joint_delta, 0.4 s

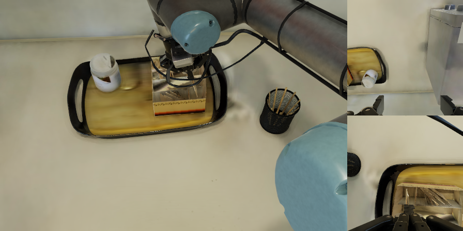R joints 117 -58 75 -103 -101 20, 567 -19 148, 3 -21 -98, -12 97 -21, 1. L joints 73 -126 111 -102 -82 -15, 372 464 424, 48 0 -88, 0 100 0, 88. Camera 0 0 855, 53 3 -85, 1 -100 -2

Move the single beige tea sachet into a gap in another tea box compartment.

R498509526466500498499
